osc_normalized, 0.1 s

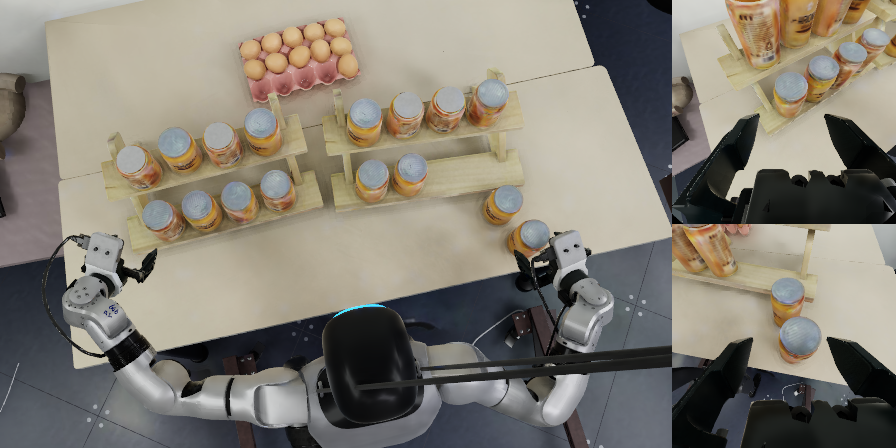R 190 -366 116, 78 19 -60, 23 -97 -1, 81. L 302 361 172, 69 -38 -62, -48 -88 1, 74. Camera 12 48 1270, 24 -4 -97, -17 -99 0

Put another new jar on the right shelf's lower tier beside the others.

[-0.011, -0.011, -0.009, -0.001, 0.000, -0.012, -1.00, 0.000, 0.000, 0.000, 0.000, 0.000, 0.000, -0.81]
